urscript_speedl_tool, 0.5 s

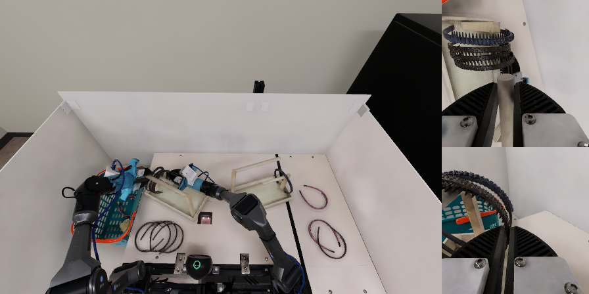R -249 825 496, -89 14 44, 45 4 89, 4. L -310 680 397, 31 72 62, 32 -70 64, 17. Camera 923, 1 77 64, 100 -1 0

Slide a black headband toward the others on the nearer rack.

speedl(in_tool([-0.007, -0.001, 0.008, 0.02, 0.00, 0.06]), a=5) # right
rq_move(255) # right
speedl(in_tool([0.000, 0.000, 0.000, 0.00, 0.00, 0.00]), a=5) # left
rq_move(255) # left
